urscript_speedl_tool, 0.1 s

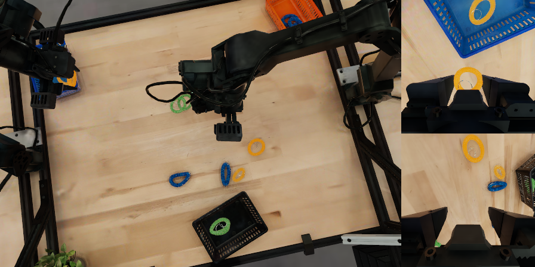R 56 638 121, -3 90 -43, -2 -43 -90, 66. L -326 613 237, 31 95 5, 9 -8 99, 40. Camera 714, -1 99 16, 100 1 0

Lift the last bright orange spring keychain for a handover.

speedl(in_tool([0.092, 0.039, 0.044, 0.45, 0.16, -0.50]), a=5) # right
rq_move(41) # right
speedl(in_tool([0.134, 0.022, -0.017, 0.20, 0.53, 0.25]), a=5) # left
rq_move(255) # left
